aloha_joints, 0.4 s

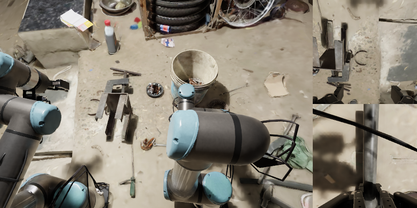R joints 80 -85 138 -152 -97 34, 424 -247 41, 14 -14 -98, 69 72 0, 25. L joints 71 -125 113 -102 -82 -16, 376 337 411, 44 1 -90, 0 100 1, 88. Camera -120 -47 1004, 56 -2 -83, -7 -100 -2
[1.244, -2.189, 1.964, -1.786, -1.424, -0.280, 1.00, 1.401, -1.491, 2.408, -2.650, -1.687, 0.589, 0.28]

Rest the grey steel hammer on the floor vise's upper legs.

[1.244, -2.189, 1.964, -1.786, -1.424, -0.280, 1.00, 1.359, -1.755, 2.487, -2.476, -1.680, 0.547, 0.00]
